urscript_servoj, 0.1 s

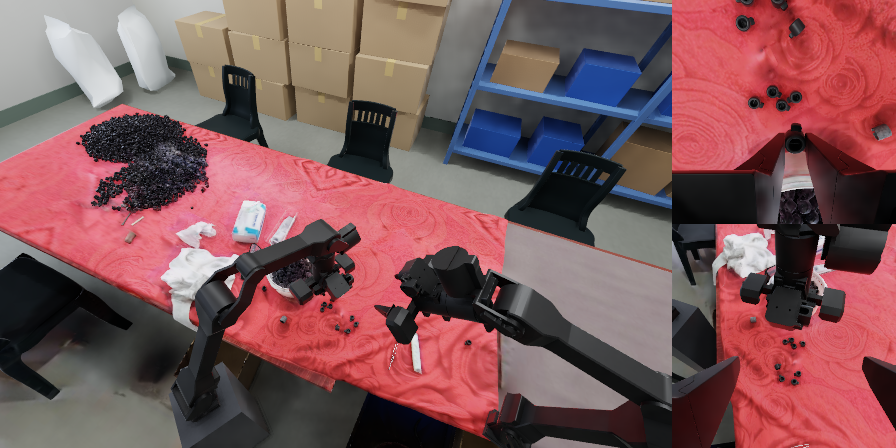R joints 0 71 74 -43 0 -1, 191 -59 298, 41 66 -64, 85 -52 1, 86. L joints 9 118 101 -74 1 93, 286 96 107, -2 1 -100, -69 72 2, 11. Camera -116 49 851, 66 3 -75, 8 -100 3
servoj([0.0023, 1.2375, 1.2982, -0.7475, -0.0065, -0.0142]) # right
rq_move(0) # right
servoj([0.1492, 2.0650, 1.7701, -1.2975, 0.0122, 1.6301]) # left
rq_move(223) # left

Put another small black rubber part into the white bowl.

servoj([0.3038, 2.0944, 1.8910, -1.3857, 0.0162, 1.6281]) # left
rq_move(255) # left
